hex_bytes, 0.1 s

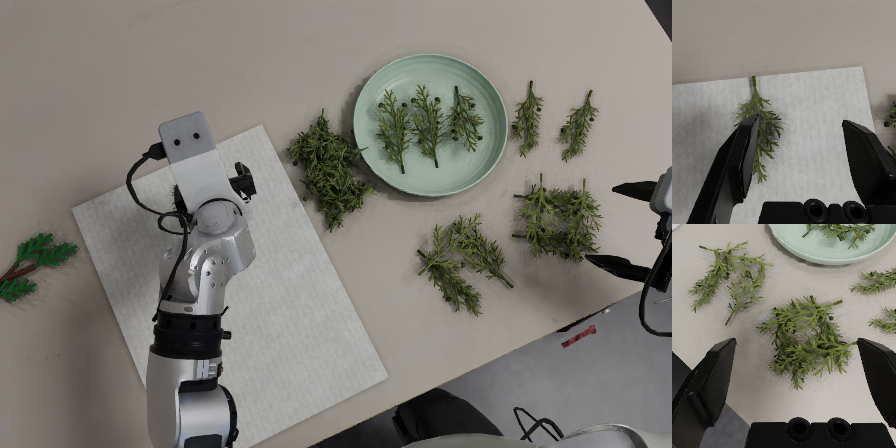R 302 822 251, -73 58 35, 44 1 90, 82. L -145 850 320, -19 72 67, 96 0 27, 56. Camera 926, 0 96 29, 100 0 0

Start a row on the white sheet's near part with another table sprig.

80080080080080080000080F87E7D77AA7F38564E9
